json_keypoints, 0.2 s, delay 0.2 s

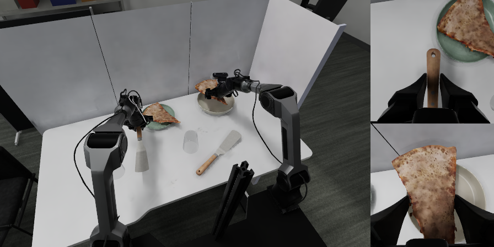R 559 -271 84, 62 8 -78, -5 -99 -14, 86. L 465 152 82, 26 -4 -97, -12 -99 0, 23. Camera -201 155 822, 63 -22 -75, -33 -94 0
{"right": {"points": [484.4, -280.6, 177.9, 561.3, -218.6, 91.5, 556.4, -323.8, 77.1]}, "left": {"points": [433.9, 156.3, 198.0, 462.4, 130.7, 82.2, 467.6, 173.6, 82.1]}}

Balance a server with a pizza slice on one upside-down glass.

{"right": {"points": [470.1, -230.8, 187.0, 539.2, -164.6, 98.2, 543.5, -266.6, 85.1]}, "left": {"points": [431.3, 200.6, 237.1, 469.2, 185.5, 122.5, 466.5, 225.5, 123.3]}}
